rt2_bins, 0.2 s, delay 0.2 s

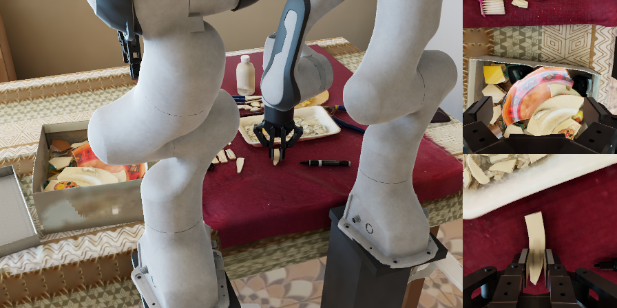R 306 -117 30, 0 0 -100, -42 -91 0, 15. L 328 234 317, 0 -1 -100, -100 0 0, 85. Camera -778 377 807, 79 -27 -55, -32 -95 0

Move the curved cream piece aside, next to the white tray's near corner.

0 128 128 127 128 128 128 255 128 128 128 128 128 128 0
